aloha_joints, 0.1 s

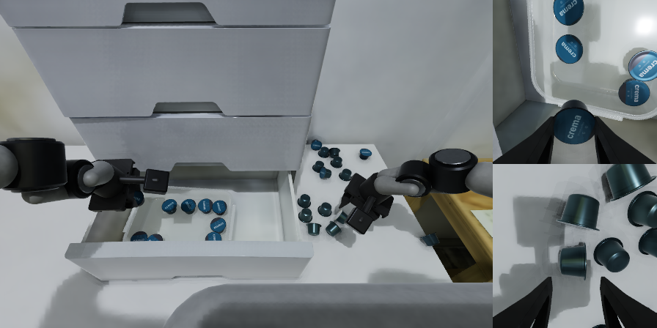R joints -27 75 -48 -120 -41 -18 -50, 415 -208 55, 14 20 -97, 56 79 25, 41. L joints -85 80 -106 -113 8 17 -27, 389 309 149, 34 -6 -94, -94 -1 -34, 34. Torso joints 580. Base. Camera 64 61 589, 70 0 -72, 0 -100 0
[-1.486, 1.399, -1.853, -1.980, 0.134, 0.299, -0.478, 0.38, -0.467, 1.314, -0.841, -2.089, -0.712, -0.316, -0.868, 0.46, 0.580, 0.000, 0.000, 0.000]

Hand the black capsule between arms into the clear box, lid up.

[-1.460, 1.376, -1.845, -1.958, 0.134, 0.297, -0.463, 0.36, -0.467, 1.314, -0.841, -2.089, -0.712, -0.316, -0.868, 0.47, 0.580, 0.000, 0.000, 0.000]
